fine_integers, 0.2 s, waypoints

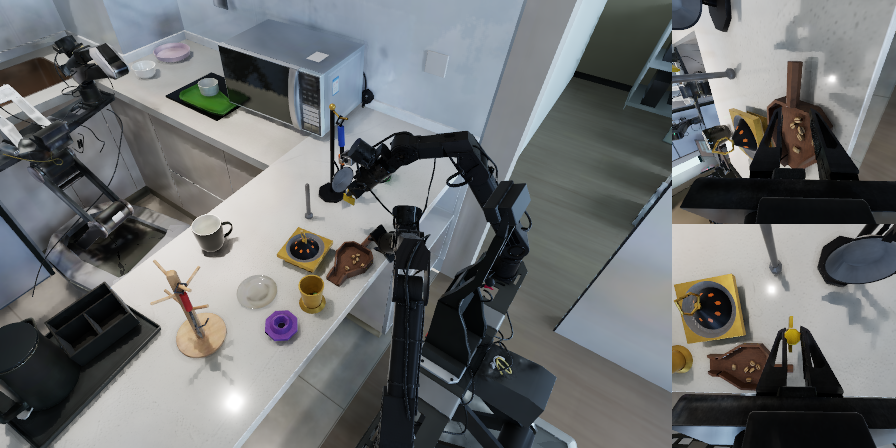R 461 -147 167, 57 4 -82, 0 -100 -5, 15. L 339 -105 58, 68 -23 -69, -71 0 -70, 30. Camera -49 611 996, 41 -55 -73, -80 -60 1
46078,-14708,16662,-29503,288,-9210,1467,33892,-10500,5838,-17373,19184,-9638,2980

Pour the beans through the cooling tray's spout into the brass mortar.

46016,-14527,16556,-29496,220,-9199,0,33849,-10521,5832,-17358,19186,-9627,2970
